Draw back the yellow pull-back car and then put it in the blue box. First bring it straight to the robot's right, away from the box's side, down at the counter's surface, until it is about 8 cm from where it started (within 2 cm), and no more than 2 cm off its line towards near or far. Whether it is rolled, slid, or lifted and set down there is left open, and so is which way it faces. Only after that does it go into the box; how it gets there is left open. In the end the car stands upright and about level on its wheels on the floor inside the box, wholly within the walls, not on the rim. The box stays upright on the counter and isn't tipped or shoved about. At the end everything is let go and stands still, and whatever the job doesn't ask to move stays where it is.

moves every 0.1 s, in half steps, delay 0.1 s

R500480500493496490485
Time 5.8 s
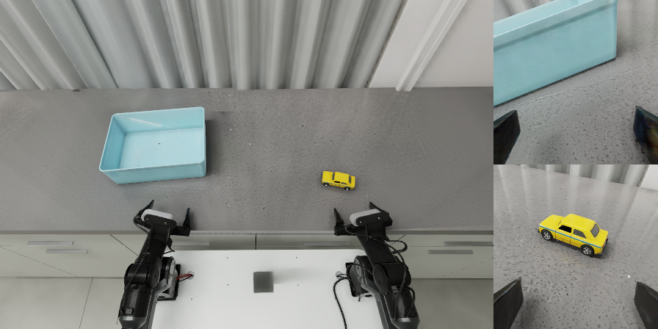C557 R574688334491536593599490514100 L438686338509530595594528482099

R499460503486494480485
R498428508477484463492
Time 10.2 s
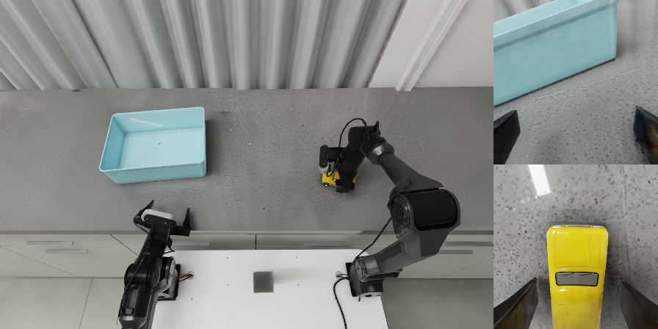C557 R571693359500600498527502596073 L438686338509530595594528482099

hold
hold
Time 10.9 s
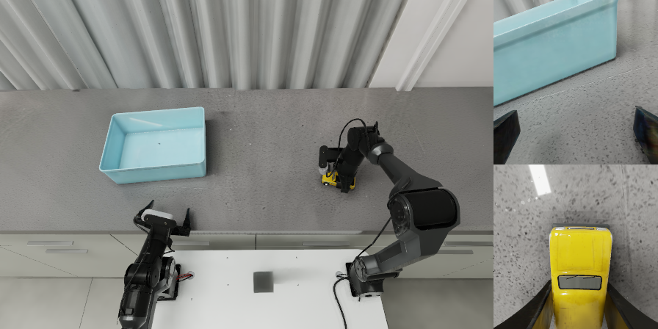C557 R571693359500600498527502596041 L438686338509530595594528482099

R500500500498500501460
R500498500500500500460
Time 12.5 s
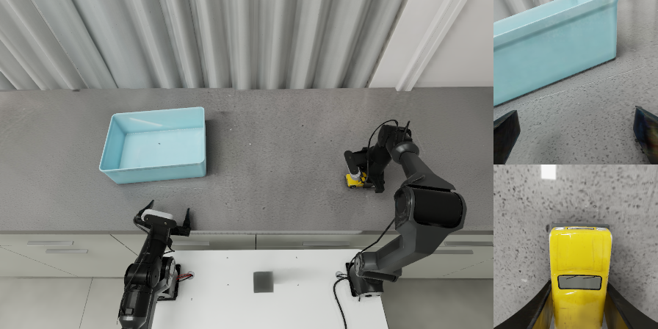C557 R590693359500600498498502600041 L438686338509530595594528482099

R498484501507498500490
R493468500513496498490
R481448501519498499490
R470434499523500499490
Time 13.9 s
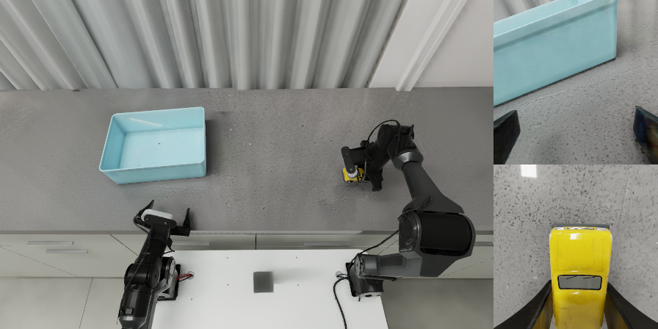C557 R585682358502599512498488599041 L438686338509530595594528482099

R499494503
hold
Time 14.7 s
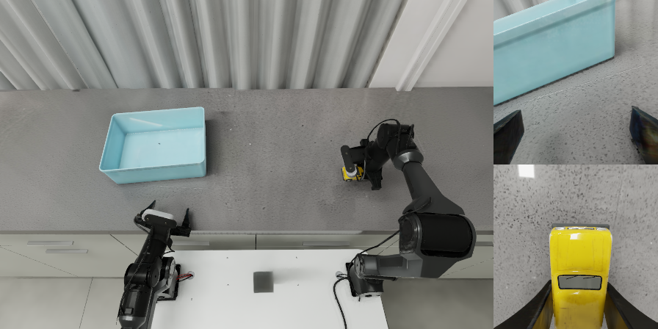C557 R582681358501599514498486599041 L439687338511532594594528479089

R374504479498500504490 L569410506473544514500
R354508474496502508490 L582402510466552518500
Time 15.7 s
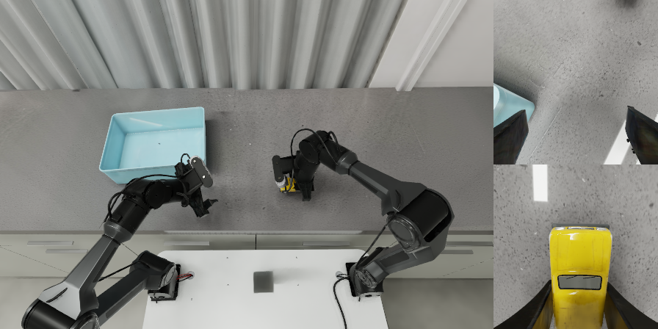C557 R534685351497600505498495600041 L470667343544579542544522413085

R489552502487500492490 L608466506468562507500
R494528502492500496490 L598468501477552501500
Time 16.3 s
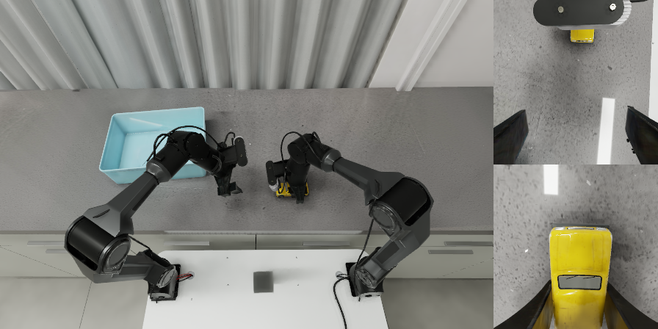C557 R533693351502600498498502600041 L490667349545588511509508401085

R497504499 L511466473497508492500
R497504499 L511466473497508492500
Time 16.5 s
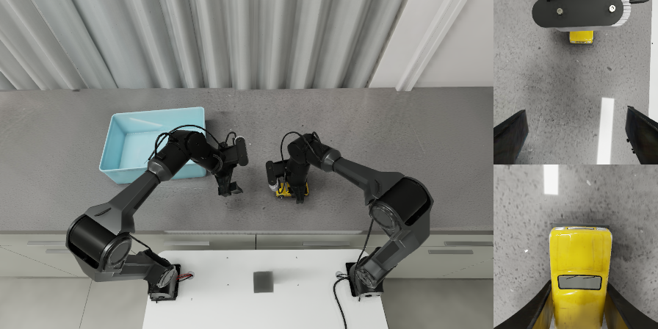C557 R532693351502600498498502600041 L490667349546588511509508401085

R499504498 L511466473495506493500
L509470477495506493500
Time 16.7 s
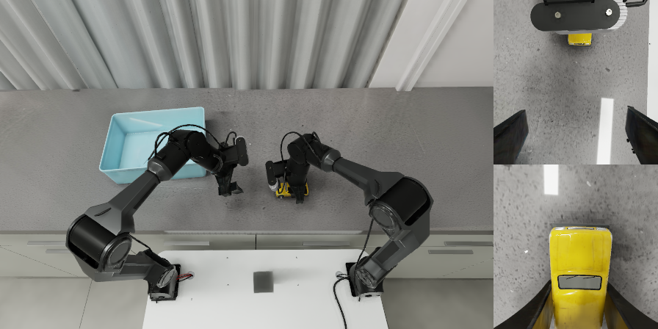C557 R532693351502600498498502600041 L490666349546588510508507401085

L505478482498504494500
L500488490
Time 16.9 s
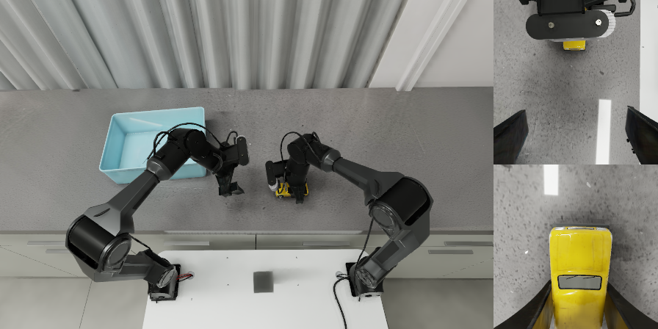C557 R532693351502600498498502600041 L491664347548588508506505400085

L499494496
hold
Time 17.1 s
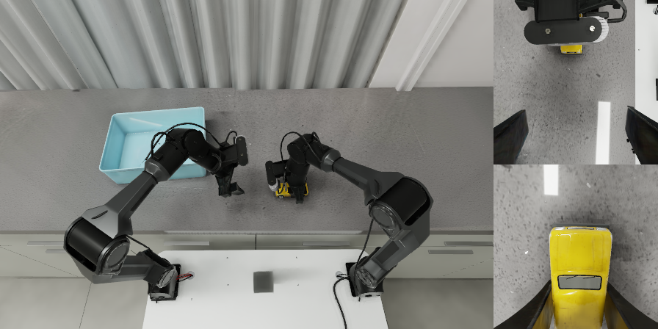C557 R532693351501600498498502600041 L491663346549587508506506400085

hold
hold
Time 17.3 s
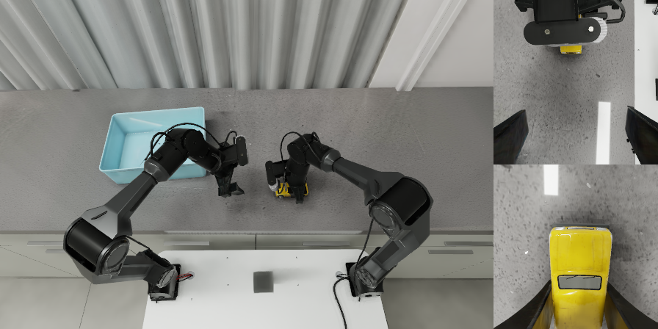C557 R532693351501600498498502600041 L491662346549587508506506400085

R502502499500500500528
R502500499500500500528
R504476499506502505523
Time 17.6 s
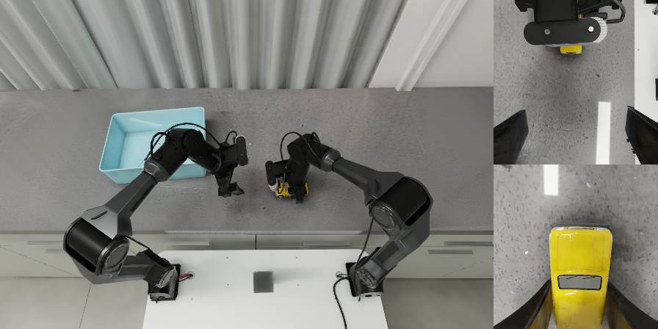C557 R532693351502600498498502600053 L491662346549587508506506400085

R506452501514502510505
R528416502525510519500 L519504504498502501500
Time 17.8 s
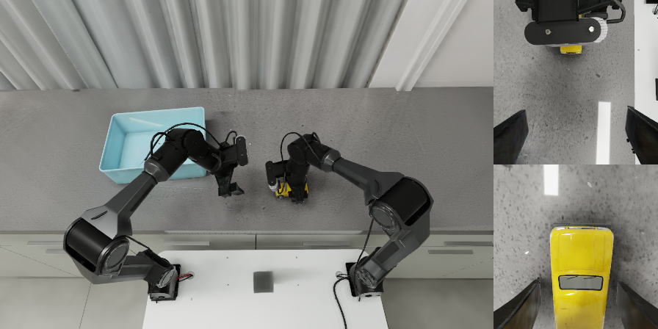C557 R532692351501600499498501600067 L491662346549587508506506400085

R551388504532518526500 L542508508497506502500
R594404503526536528500 L577514513497508502500
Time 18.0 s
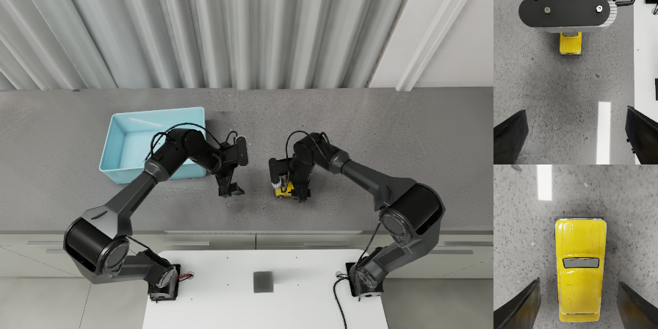C557 R534686351496600505501495600067 L493662346549587507504505400085

R624430500518548526500 L601520520497506502500
R639460497510558525500 L619534525497502502500
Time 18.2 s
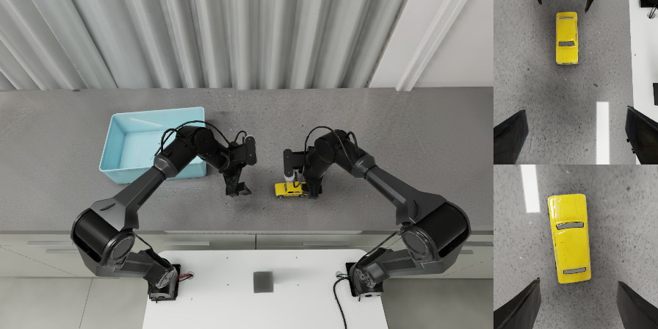C557 R542678351489598514512488598067 L499663346549587504501504400085

R638474496506560523500 L627544530495498503500
R621482497507558522500 L615552526496496505500
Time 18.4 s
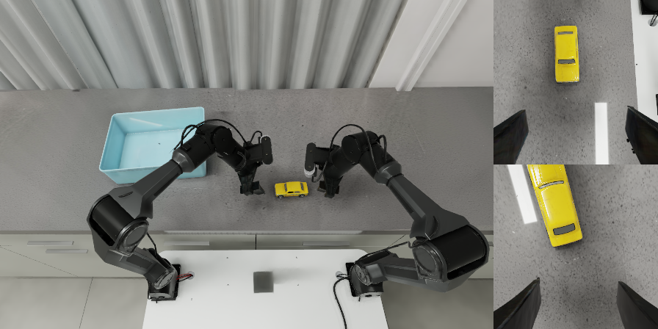C557 R554675351485597518530487595067 L509667348548588501499502400085

R608486499508554519500 L601554523496494505500
R583488501507544514500 L576546519498494504500
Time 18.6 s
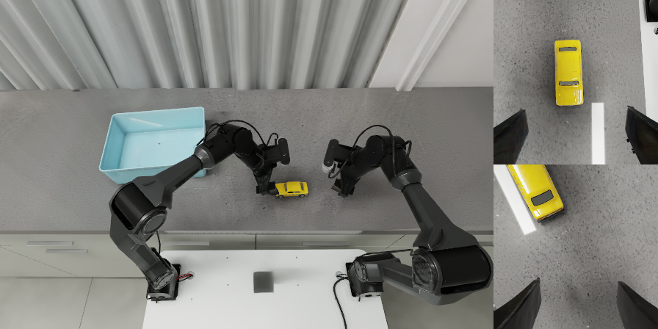C557 R565673350484596522546488588067 L518672349546589498500499400085

R566490504507534510500 L557536517
R535492505505520507500 L532516512
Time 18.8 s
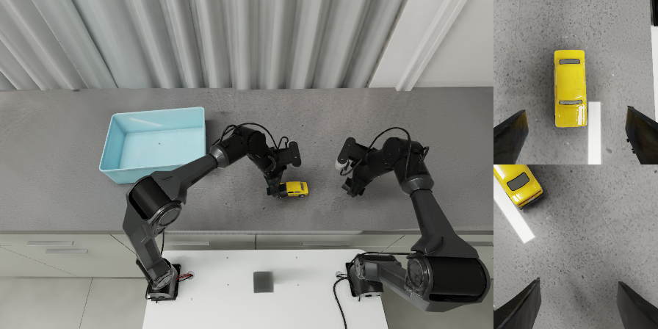C557 R572673350484595526558488581067 L524678350544590497501496400085

R515496504503510505500 L517498510506498498500
R502498506 L507486507506498498500
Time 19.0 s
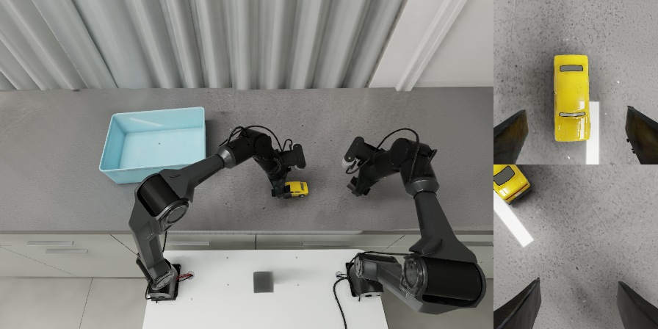C557 R575672350484595528562488578067 L526681350543590496501495400085

R499498506 L505482507506498498500
R497496507 L503484505506498498500
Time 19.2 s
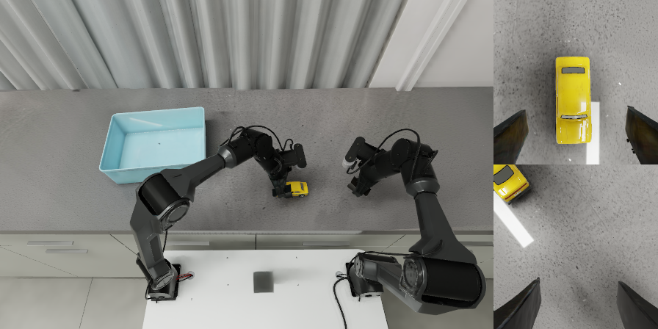C557 R575672349484595528562488577067 L527681351544590497502495400085

R498496508 L502486503506500498500
R500496507 L499486503
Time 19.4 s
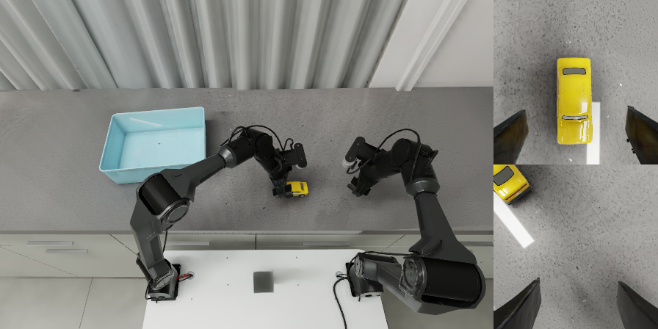C557 R575672350484595528563488577067 L527681351544590497502496400085

R500498507 L499488503
R499498506 L501488502
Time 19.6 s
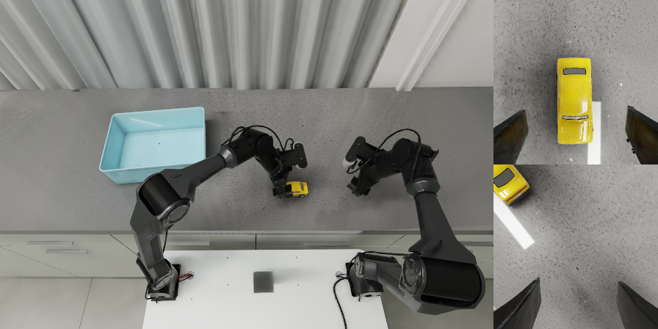C557 R575672350483594528563488577067 L527680351543590498502497400085

R501498504 L501490502
R501498504 L501492502
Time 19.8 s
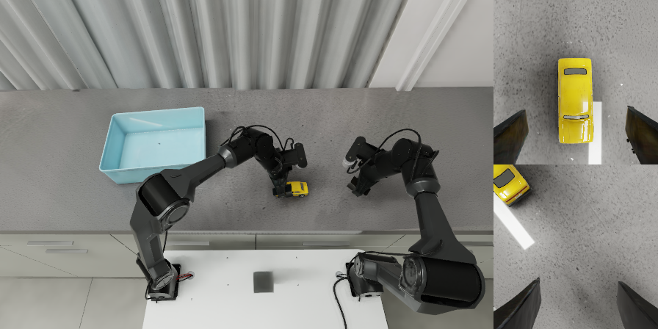C557 R575672350483594528563488577067 L527680351543590498502497400085

R501498504 L500496500
R501500504
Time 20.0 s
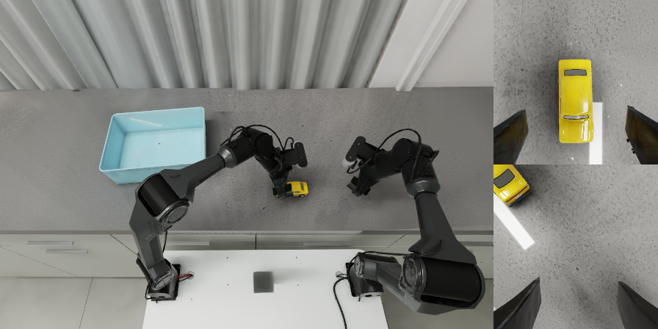C557 R575672350483594528563488577067 L527679351544590499502498400085

hold
hold
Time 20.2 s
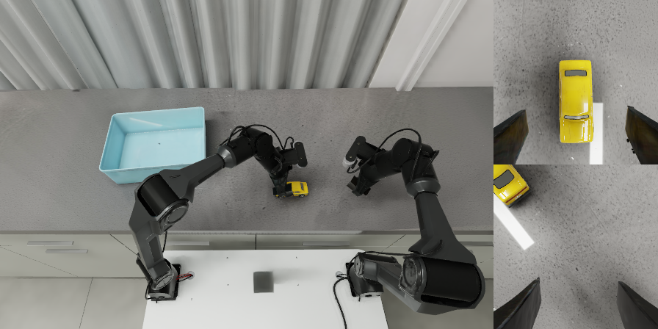C557 R575672350483594529563488577067 L527679351544590499502498400085

hold
hold
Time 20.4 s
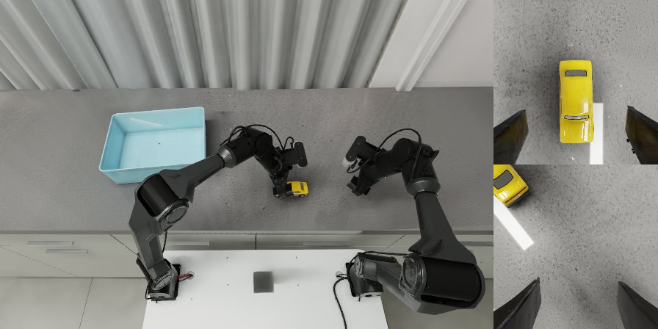C557 R575672350483594529563488577067 L527679352544590499502498400085

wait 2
L507524500500498500487
L514548500500498500487
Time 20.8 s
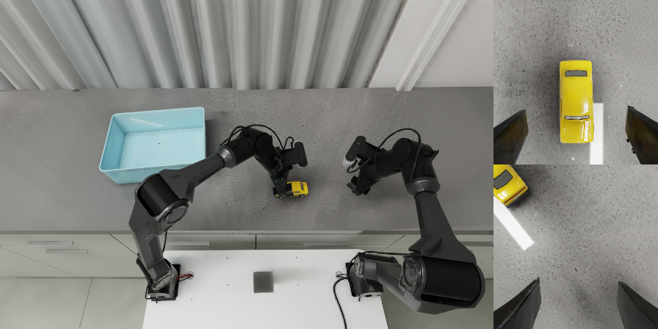C557 R575672350483594529563488577067 L527679352544590499502498400082

L522568500498498501493
L524580500
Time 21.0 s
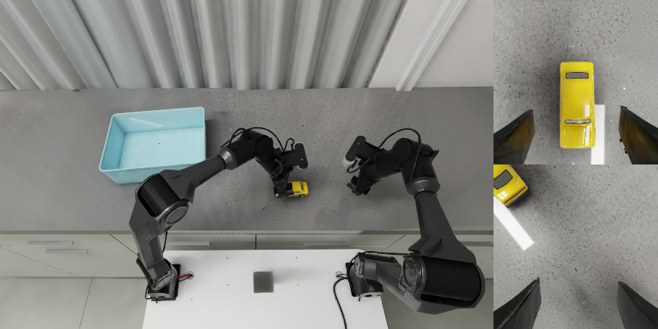C557 R575672350483594529563488577067 L528682352545589501503499400072

L521570498
L516556499
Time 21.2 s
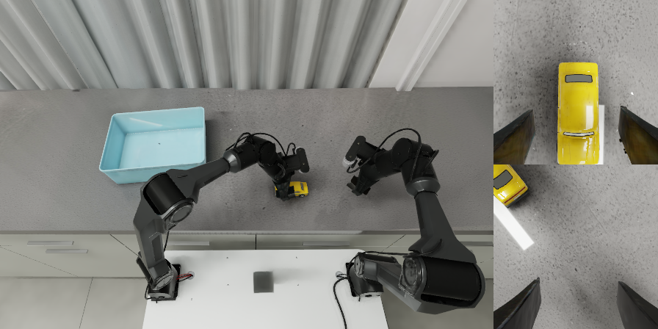C557 R575672350483594529563488577067 L530687352544590500504499400072

L511534498
L506520498
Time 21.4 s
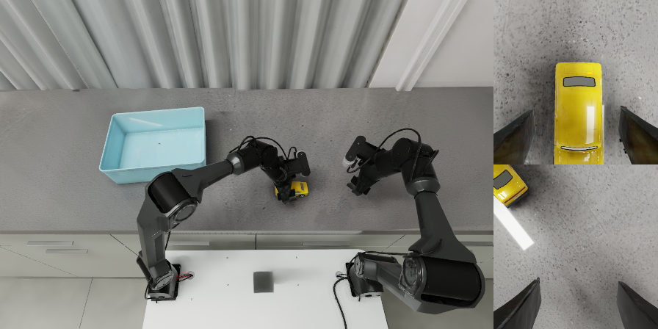C557 R575672350483594529563488577067 L531691352544590500504499400072

L502512496
L499510496
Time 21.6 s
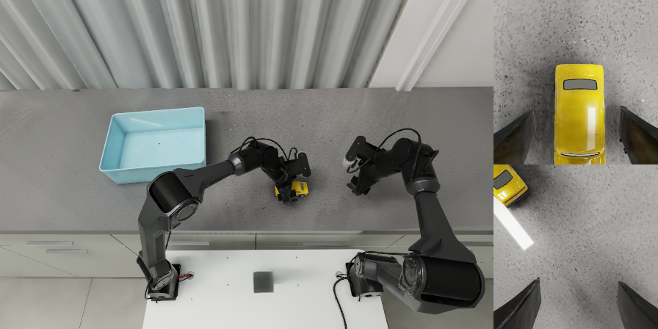C557 R575672350483594529563488577067 L532692352545589501504499400072

L499512496
L501510497
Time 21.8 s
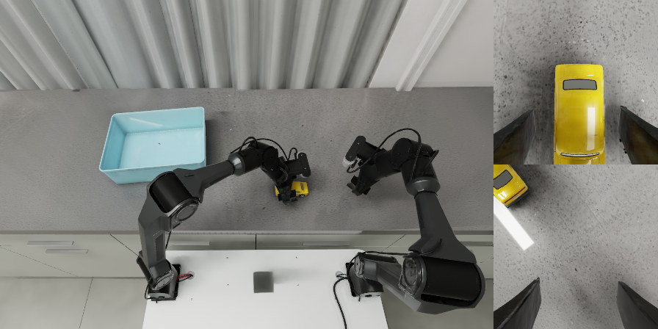C557 R575672350483594529563488577067 L532692352545589500504498400072

L499508498
hold
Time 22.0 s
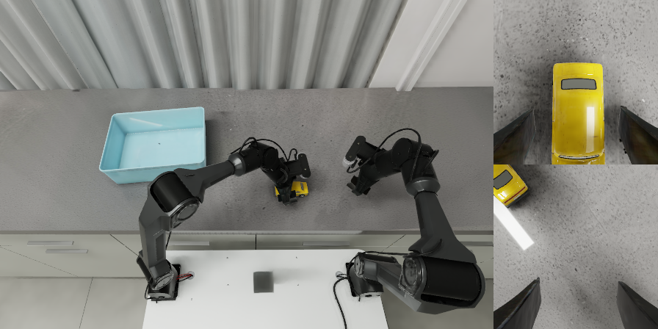C557 R575672350483594529563488577067 L532693352544590500503498400072

hold
hold
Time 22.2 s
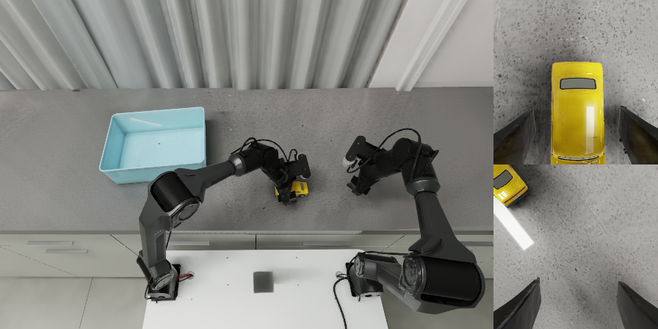C557 R575672350483594529563488577067 L532693351544590499503498400072

hold
L500498500500500500460
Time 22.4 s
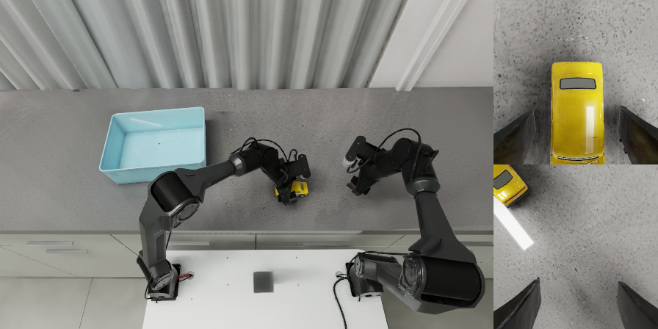C557 R575672350483594529563488577067 L532693351544590499503498400072

L500498500500500500460
L500498500500500500460
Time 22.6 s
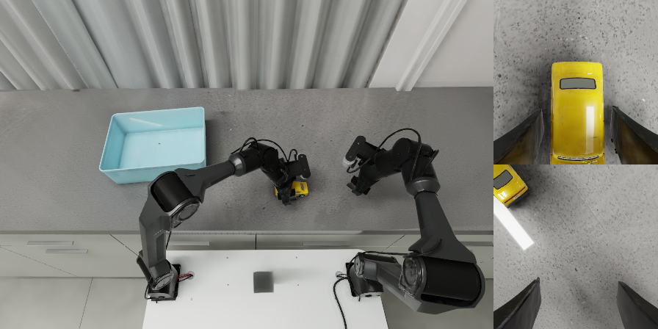C557 R575672350483594529563488577067 L532693351544590499503498400049

L500498500500500500460
L500498500500500500460
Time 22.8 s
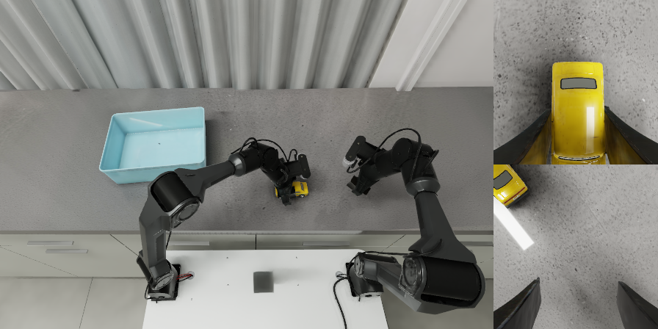C557 R575672350483594529563488577067 L532693351544590499503498400041

L500498500500500500460
L497484502503498498490
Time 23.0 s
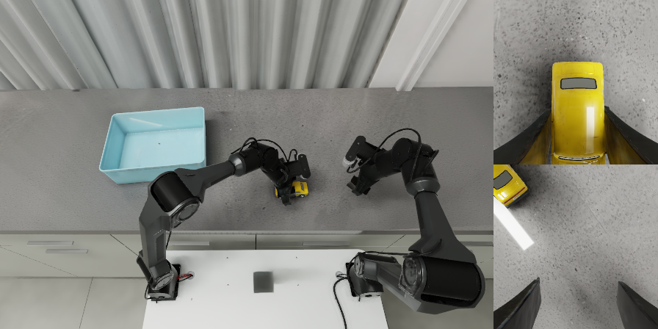C557 R575672350483594529563488577067 L532693351544590499503498400041

L492468503505498494490
L481448508505500497490
L473430514502500499490
